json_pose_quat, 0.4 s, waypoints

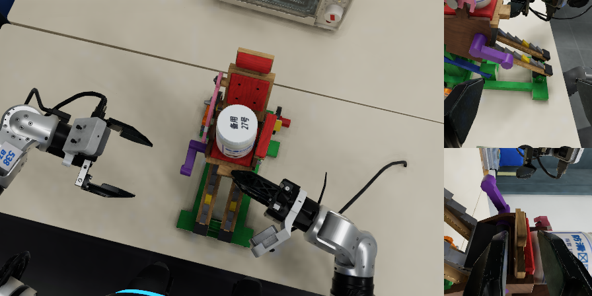R 272 -35 161, 28 96 0, 0 0 100, 24. L 250 119 170, -7 -91 -40, -100 4 8, 81. Camera 143 -40 808, 25 6 -97, 23 -97 0
{"right": {"position": [0.272, -0.035, 0.161], "rotation": [0.100, 0.103, 0.701, 0.699], "gripper": 0.024}, "left": {"position": [0.250, 0.119, 0.170], "rotation": [0.417, 0.597, -0.587, 0.354], "gripper": 0.081}}

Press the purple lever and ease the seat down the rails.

{"right": {"rotation": [0.100, 0.104, 0.700, 0.699], "gripper": 0.025}, "left": {"position": [0.278, 0.075, 0.149], "rotation": [0.353, 0.464, -0.659, 0.475], "gripper": 0.082}}
